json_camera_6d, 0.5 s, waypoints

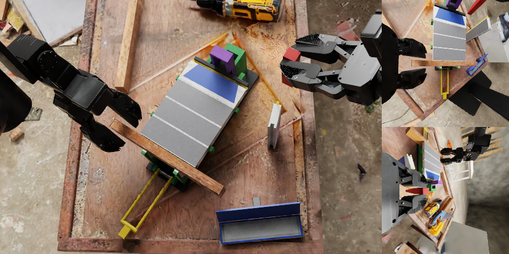R 177 -122 747, -67 -30 68, 55 -82 18, 22. L -127 10 845, 49 49 72, -55 82 -19, 35. Camera 849, -17 -33 -93
{"right": {"position": [0.177, -0.122, 0.747], "rotation": [-0.499, -0.495, -0.711, 0.548, -0.816, 0.183], "gripper": 0.022}, "left": {"position": [-0.127, 0.010, 0.845], "rotation": [0.680, 0.301, -0.669, -0.547, 0.816, -0.188], "gripper": 0.035}}

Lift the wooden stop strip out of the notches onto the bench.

{"right": {"position": [0.177, -0.122, 0.748], "rotation": [-0.500, -0.496, -0.710, 0.549, -0.815, 0.184], "gripper": 0.006}, "left": {"position": [-0.127, 0.010, 0.846], "rotation": [0.684, 0.301, -0.664, -0.541, 0.820, -0.186], "gripper": 0.005}}
